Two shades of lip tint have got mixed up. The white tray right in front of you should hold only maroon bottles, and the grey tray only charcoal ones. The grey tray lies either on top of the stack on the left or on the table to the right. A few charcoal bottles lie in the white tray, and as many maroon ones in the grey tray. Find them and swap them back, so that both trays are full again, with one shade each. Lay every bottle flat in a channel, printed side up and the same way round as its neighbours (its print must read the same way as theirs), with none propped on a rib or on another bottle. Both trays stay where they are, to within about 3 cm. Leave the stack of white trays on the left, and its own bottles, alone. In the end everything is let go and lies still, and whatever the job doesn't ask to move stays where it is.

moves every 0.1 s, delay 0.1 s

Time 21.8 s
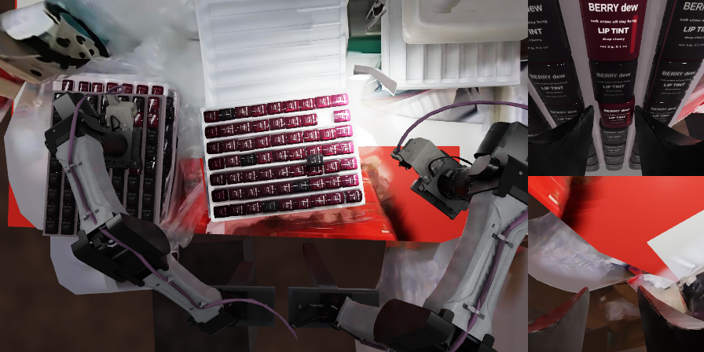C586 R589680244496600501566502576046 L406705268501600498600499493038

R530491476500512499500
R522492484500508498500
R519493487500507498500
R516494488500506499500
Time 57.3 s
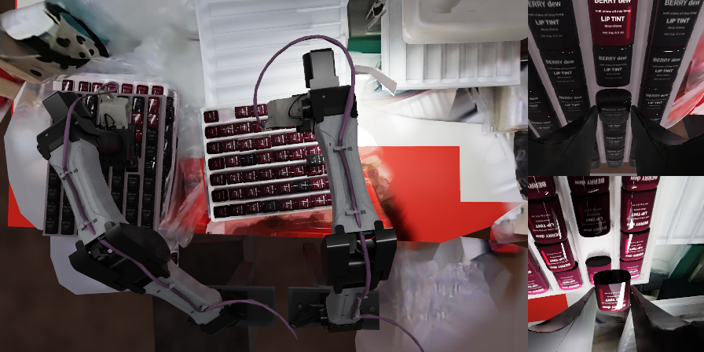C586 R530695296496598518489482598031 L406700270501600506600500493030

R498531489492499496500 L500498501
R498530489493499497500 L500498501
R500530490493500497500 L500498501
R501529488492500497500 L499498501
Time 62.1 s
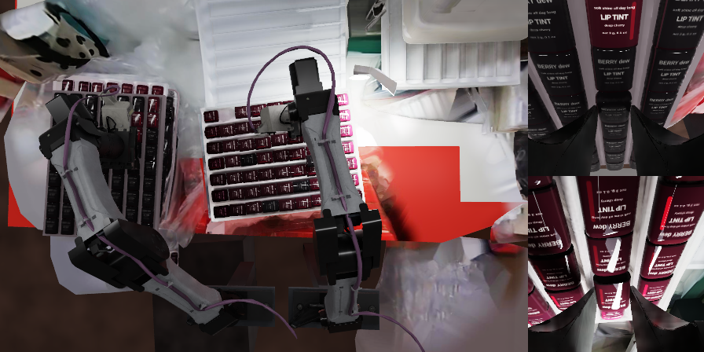C586 R527707294499599511489488599031 L406703268502600503600498493030

hold
hold
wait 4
R500500500500499500514 L500499500500500500514
R500500500500500500506 L500499500500500500507
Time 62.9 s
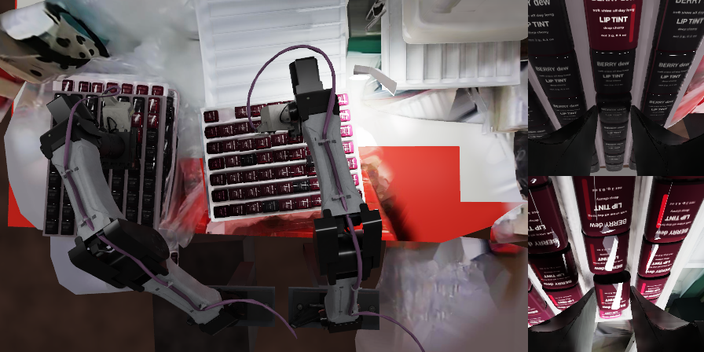C586 R527706294498599512489488599033 L406703268503600503600498493032

L499499501
L500499502
L500499502
L500499502
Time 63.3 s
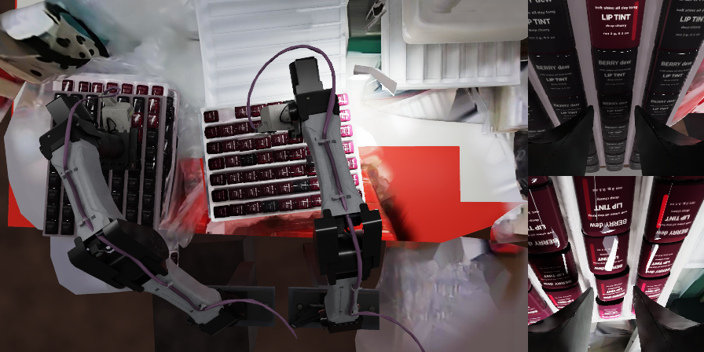C586 R527706294498599512489488599037 L406703267503600502600497493038

L500499502
L500499502
L500499502
R499489502503500500500 L499490504502500502500
R499479504505500500500 L498480505505500503500
R499475502505500500500 L499476505505500503500
R499472501506500501500 L500473504505500503500
R499466501507500501500 L499467504507500504500
R499461501508500501500 L497461507509500506500
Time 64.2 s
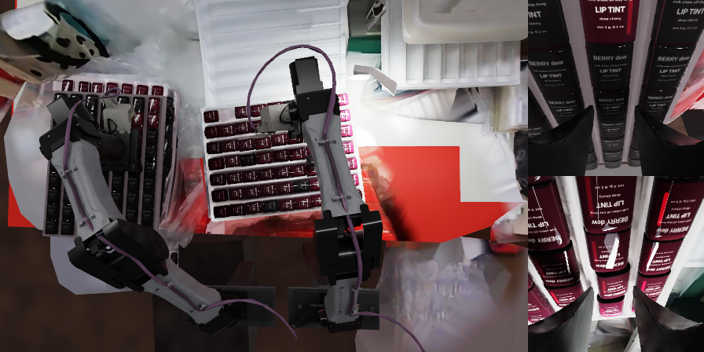C586 R527705294498599512489488599037 L406703266504600501600496493038

R499457505510500501500 L495453510511500507500
R498455509511500501500 L494449512512500508500
R502460496507500501500 L496455524514500506500
R505465482503501501500 L498461534516501505500
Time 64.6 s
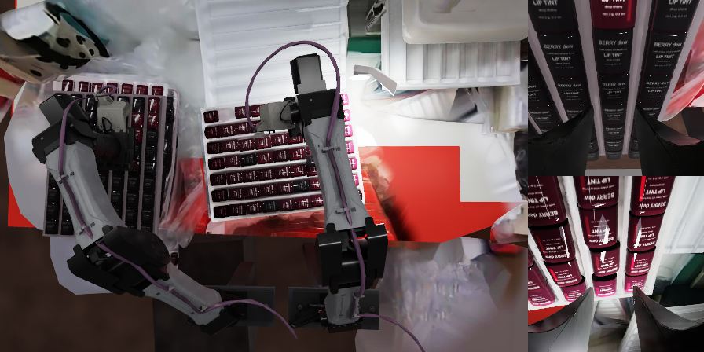C586 R527697295498599517489483598037 L406697267501600505600499493038

R513470472500502500540 L499472544517501503500
R520479464496504500540 L504485549517501500500
R521486464495504500533 L507497551515501497500
R525487465495506500511 L512511538509500495500
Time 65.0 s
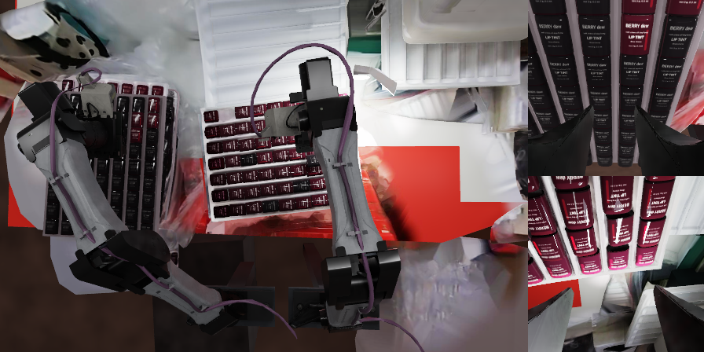C586 R531690288498599515492485598078 L402690278496598519600506493038

R527483466496507501506 L514517528505500495500
R529480467498508501500 L515516523504499496500
R531480469499508501500 L513510520505499497500
R531481469498509501500 L512507517504499497500
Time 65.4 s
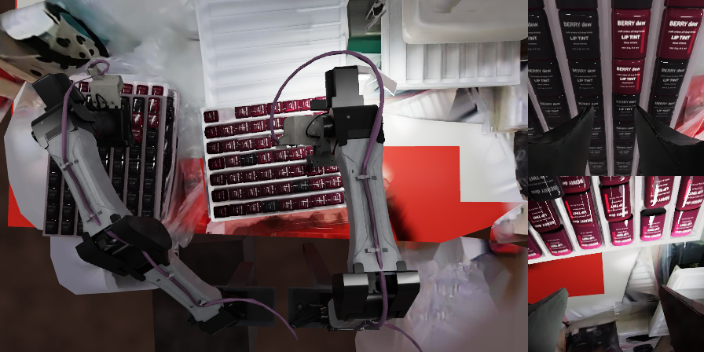C586 R541686279500599510500490599087 L404697284499598521600503492038

R531484469497509502500 L512507512503500497500
R531485470498510502500 L511506510502500497500
R531485471499510502500 L511504509502500497500
R529485470499510502500 L510503507502500497500
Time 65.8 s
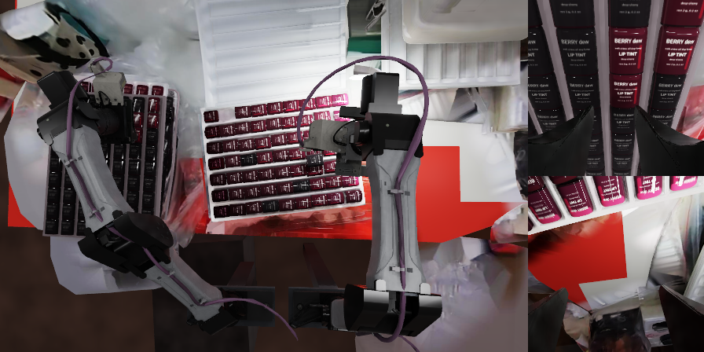C586 R554681271501600506513494599087 L405699287499597523600503493038

R529486470499511502500 L510501507502500497500
R529487470499511502500 L510501507502500497500
R529487471499511503500 L509501507502500497500
R528486471500511503500 L508501506
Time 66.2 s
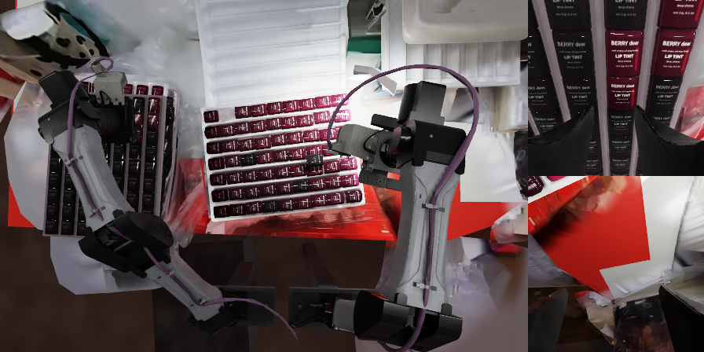C586 R566678263501600502527497596087 L406699287500597523600502493038

R528484473501511502500 L505501504
R528481475502511501500 L502500502
R528479476503512501500
R529478476504512501500
